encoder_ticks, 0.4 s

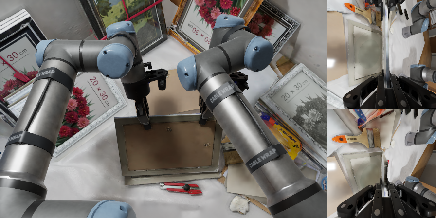R joints -57 -124 -64 -114 114 108, 501 -13 205, -62 8 -78, -78 -16 61, 15. L joints -84 -109 -84 -113 78 85, 460 162 202, -56 -27 -78, -77 -16 61, 14. Camera 210 77 972, 38 5 -93, 13 -99 0
1397,643,1321,750,3343,3276,15,1092,809,1087,757,2932,3015,14

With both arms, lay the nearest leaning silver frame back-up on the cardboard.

1395,643,1314,755,3345,3278,0,1091,804,1086,761,2932,3015,0
